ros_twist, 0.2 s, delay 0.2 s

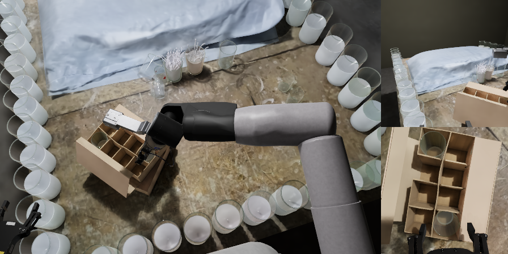R 468 97 180, 23 25 -94, 75 -66 0, 70. L 363 427 294, 90 -36 -26, -37 -93 0, 70. Camera 119 56 1093, 38 -11 -92, -29 -96 0

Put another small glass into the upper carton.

right_twist: {linear: {x: 0.060, y: -0.046, z: 0.006}, angular: {x: 0.20, y: -0.06, z: -0.08}}
right_gripper: {position: 0.070}
left_twist: {linear: {x: 0.000, y: 0.000, z: 0.000}, angular: {x: 0.00, y: 0.00, z: 0.00}}
left_gripper: {position: 0.070}
